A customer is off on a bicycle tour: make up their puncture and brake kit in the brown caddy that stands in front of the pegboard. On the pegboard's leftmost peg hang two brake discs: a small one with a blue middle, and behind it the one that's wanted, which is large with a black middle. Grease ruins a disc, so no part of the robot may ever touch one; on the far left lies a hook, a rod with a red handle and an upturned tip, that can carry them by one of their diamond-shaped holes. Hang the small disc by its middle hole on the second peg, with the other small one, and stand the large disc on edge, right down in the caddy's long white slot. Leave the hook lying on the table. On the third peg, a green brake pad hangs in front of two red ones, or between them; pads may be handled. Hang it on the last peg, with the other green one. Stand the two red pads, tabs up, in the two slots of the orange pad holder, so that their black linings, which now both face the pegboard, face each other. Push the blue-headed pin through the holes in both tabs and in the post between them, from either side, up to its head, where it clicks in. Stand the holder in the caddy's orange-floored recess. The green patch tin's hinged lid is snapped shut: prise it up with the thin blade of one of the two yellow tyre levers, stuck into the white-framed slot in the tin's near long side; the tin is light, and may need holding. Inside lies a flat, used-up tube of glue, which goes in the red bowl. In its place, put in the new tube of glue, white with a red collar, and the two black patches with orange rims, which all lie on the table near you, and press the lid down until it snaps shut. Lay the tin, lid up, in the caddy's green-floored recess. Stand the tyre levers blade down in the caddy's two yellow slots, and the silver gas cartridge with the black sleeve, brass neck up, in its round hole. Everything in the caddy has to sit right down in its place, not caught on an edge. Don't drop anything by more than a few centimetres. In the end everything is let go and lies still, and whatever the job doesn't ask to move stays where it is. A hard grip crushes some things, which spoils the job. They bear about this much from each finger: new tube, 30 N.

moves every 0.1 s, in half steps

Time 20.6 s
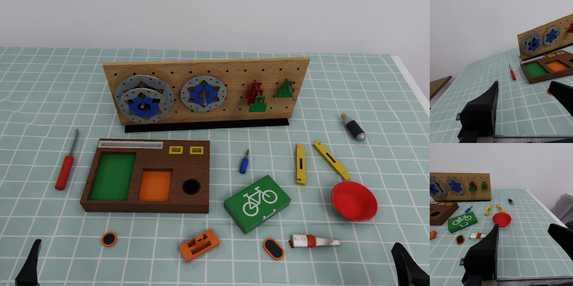C551 R582606287499528596600501501100 L432603287494528596595533497100

R496498504490498501460
R491496508480496502460
R484492518469494502460
R479486528463490502467
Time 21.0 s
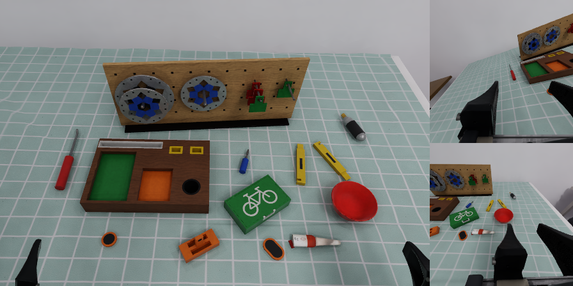C551 R581606288497541591600502503047 L432603287494528596595533497100

R470486539460488501480
R464488547459486503494
R455492558460484501500
R448494567462484500500
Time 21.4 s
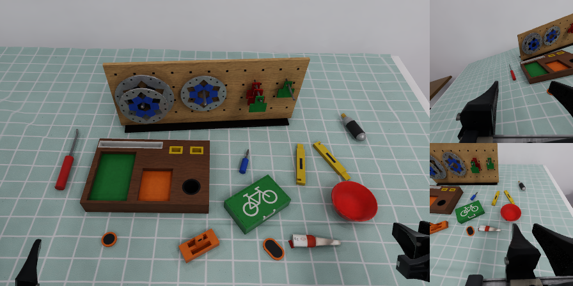C551 R575605295490561578599504510034 L432603287494528596595533497100

R460494551475488499500
R461494552479492498500
R458496558480492496500
R454496562480492496500
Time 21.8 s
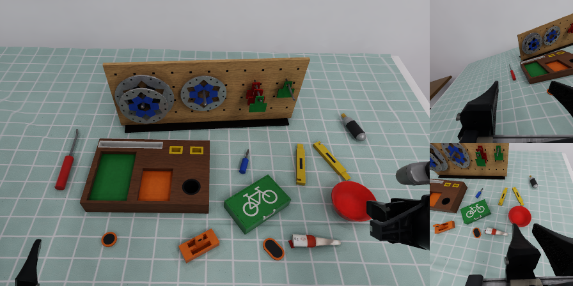C551 R568605304486572568599506515034 L432603287494528596595533497100

R452494566485494495500
R449494569486494494500
R448496573487496495500
R466494551493496496500
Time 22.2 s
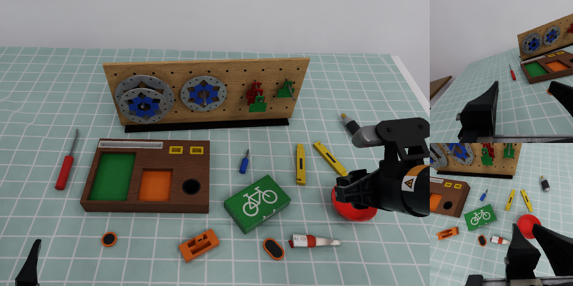C551 R559605314485578560598505518034 L432603287494528596595533497100

R466496551494498497500
R460496557496498496500
R449496569496500496500
R464494550
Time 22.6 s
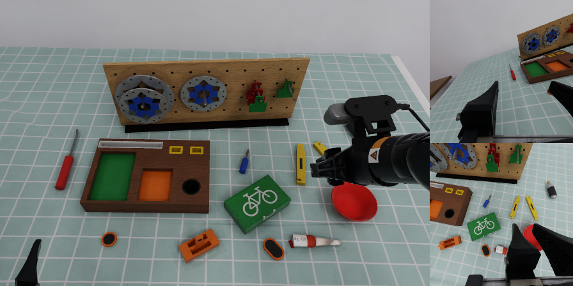C551 R553605323486580558598503518034 L432603287494528596595533497100

R466494551
R461496558499502496500
R451494570
R466494551
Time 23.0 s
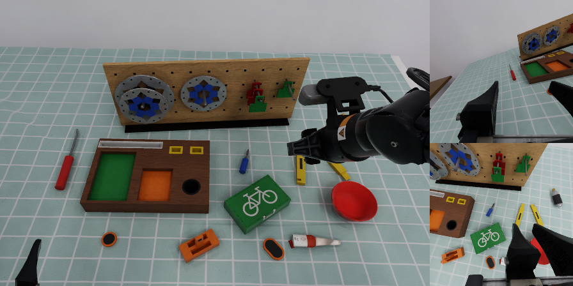C551 R546606333488581557598502518034 L432603287494528596595533497100

R466494551503502497500
R461496558504504496500
R451494570506506497500
R466494551504504499500
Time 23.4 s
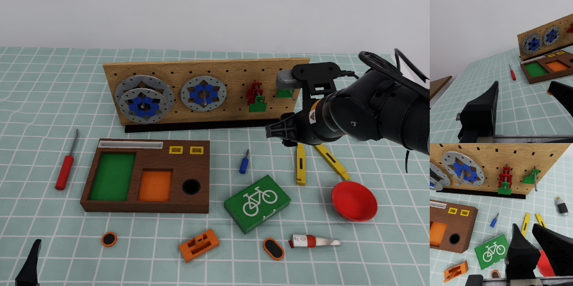C551 R539606342490580559599501516034 L432603287494528596595533497100

R466492551504506499500
R466492554507506499500
R463492557507506499500
R467492550507504499500
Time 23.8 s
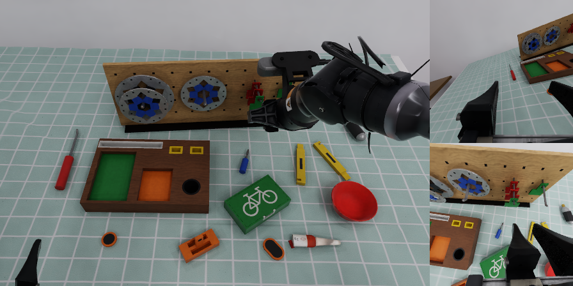C551 R533606350491579561599501513034 L432603287494528596595533497100

R479494533504504499500
R483492526504504499500
R485492525504504499500
R485490525506504500500
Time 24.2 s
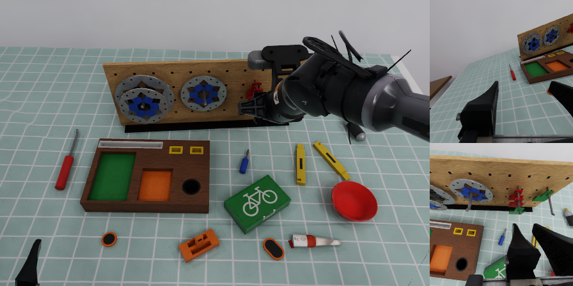C551 R530606354492578562599501511034 L432603287494528596595533497100

R488490522506502500500
R488490519
R488490519504502499500
R488490519
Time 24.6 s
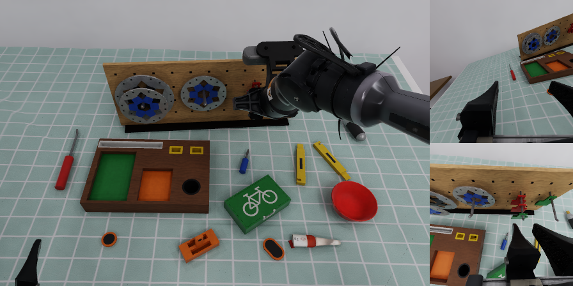C551 R528606357493577564599501510034 L432603287494528596594533497100

R489492518504502499500
R494492514
R497494508
R500492506
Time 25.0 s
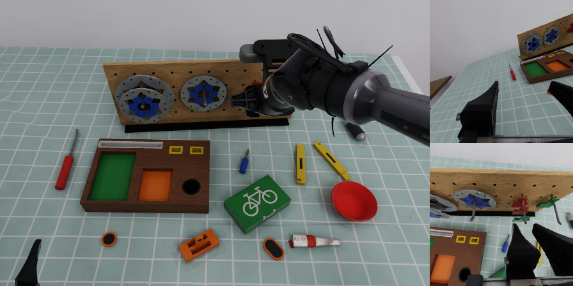C551 R527606358493576564600501509034 L432603287494528596594533497100

R500492506
R500492506
R500492506
R498494504
hold
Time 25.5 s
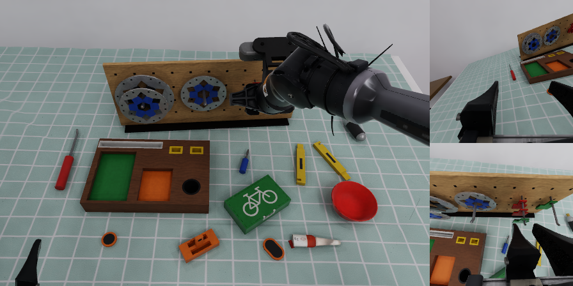C551 R527605359493576565600501509034 L432603287494528596594533497100

hold
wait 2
R504494502
R508488503500502503500
R508490503
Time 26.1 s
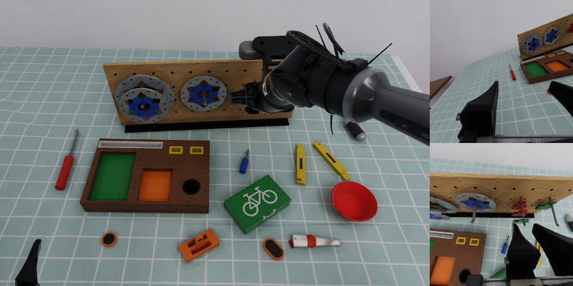C551 R527604359494576565600501509034 L432603287494528596594533497100

R507492502
R504494502
R503494500
R503494500
R503494500
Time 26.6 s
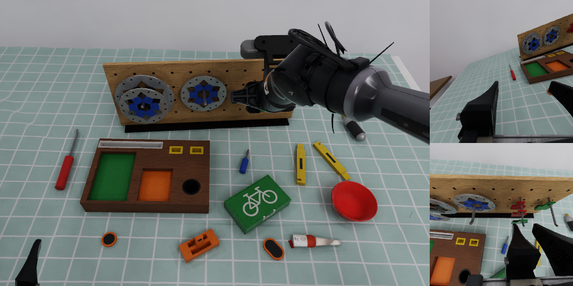C551 R527604359494576565600501508034 L432603287494528596594533497100

R503494500
R503494500
R500494500
R500496500
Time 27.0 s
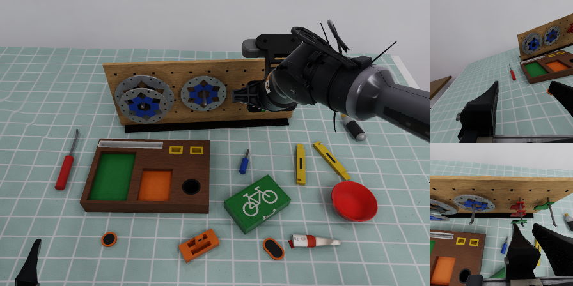C551 R528604359493576565600502508034 L432603287494528596594533497100

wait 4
R496510507
R492518512501498501500
R492518512
R492524515
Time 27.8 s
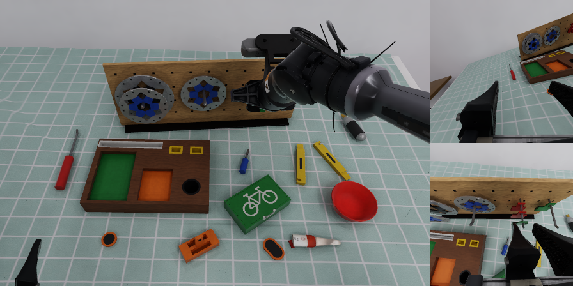C551 R527605360493575565600502509034 L432603287494528596594533497100

R494526517
R494522517
R497520517
R497520517
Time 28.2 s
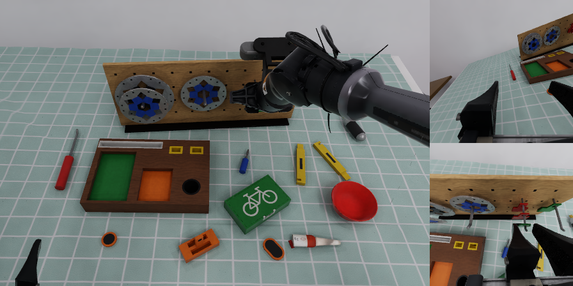C551 R527607362493576565600502508034 L432603287494528596594533497100

R497516514
R497508508
R500500503500500500500
R499500501500500500494
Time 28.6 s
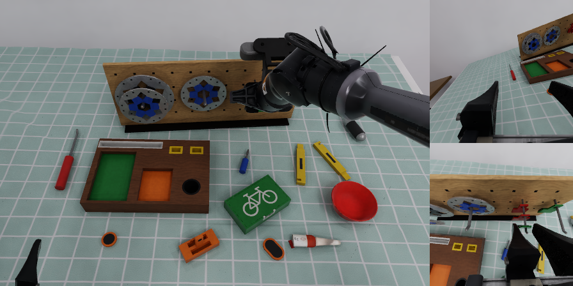C551 R527608363493575565600502509033 L432603287494528596594533497100

R499502501500500500494
R500504500
R500504500
R500504500
R500504500
R500504500
R500504500
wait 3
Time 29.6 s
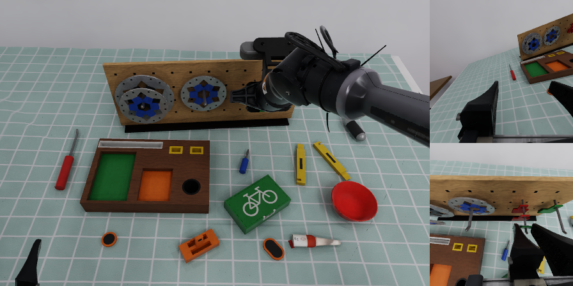C551 R527607363493575565600502509028 L432603287494528596594533497100

R500504500500500500472
R500504500500500500472
R500504500500500500485
R500502500500500500485
R500502500500500500485
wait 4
R499502493499500499490
R499502484499500496490
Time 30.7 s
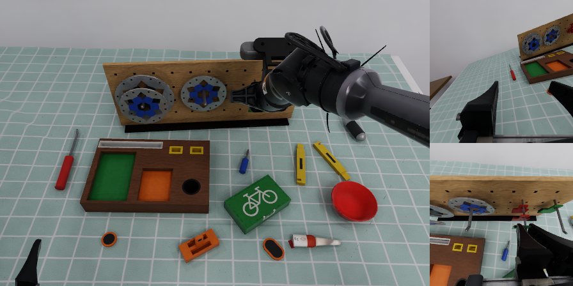C551 R527608363493575565600502508016 L432603287494528596594533497100

R499500482
R499498479
R497494479499502499490
R497492479500500500490
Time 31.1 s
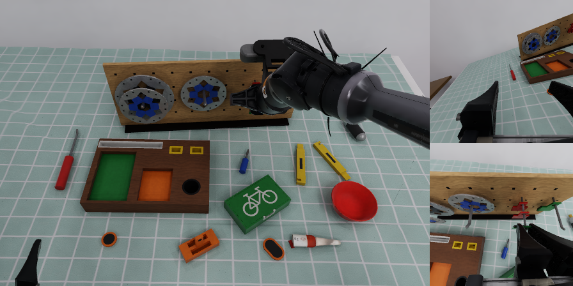C551 R527607361494575566600501508016 L432603287494528596594533497100

R497490476
R497492470
R518494472
R539492475
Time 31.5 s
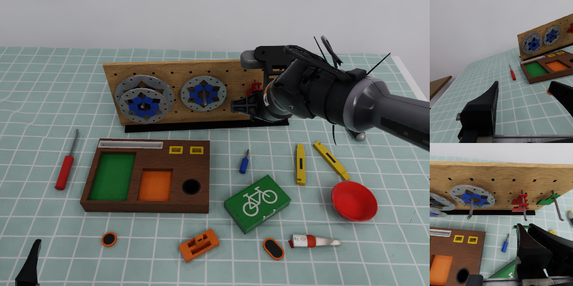C551 R528608356494576565600501508016 L432603287494528596594533497100

R560488485
R567486495
R559488499
R545488499
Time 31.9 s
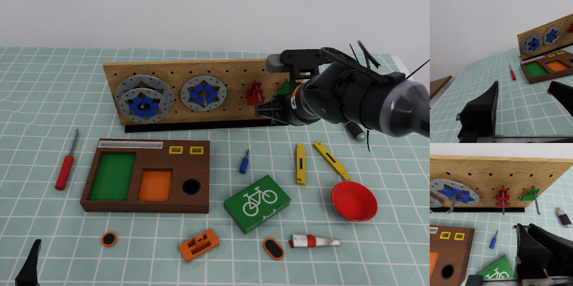C551 R539608355495576565600501507016 L432603287494528596594533497100

R534488504
R527488508
R521488511503500500490
R518488508
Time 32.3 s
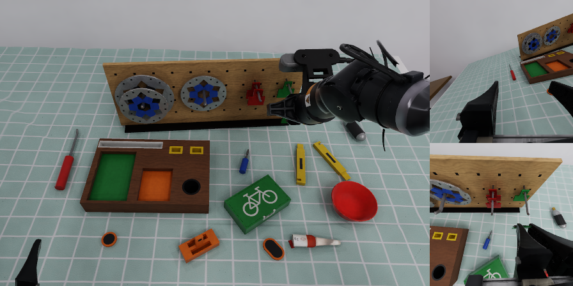C551 R544608356495576565600501507016 L432603287494528596594533497100

R514488506
R508488512
R502488514
R498488518
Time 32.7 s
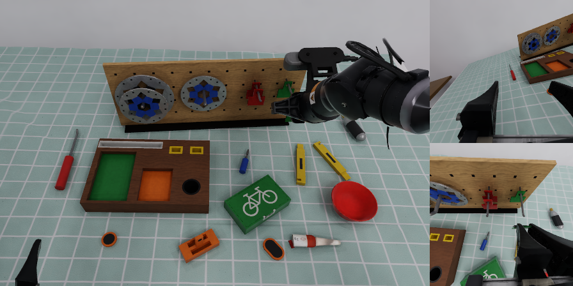C551 R546608357495576565600500507016 L432603287494528596594533497100

R495488515
R497492511
R497492506
R498492504
R498492504
R498492504
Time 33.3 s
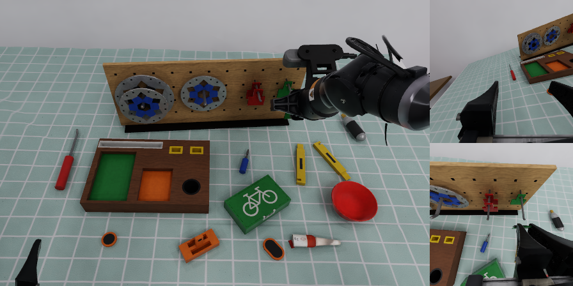C551 R545607358494575566600501508016 L432603287494528596594533497100

R498494504
R500496503
hold
hold
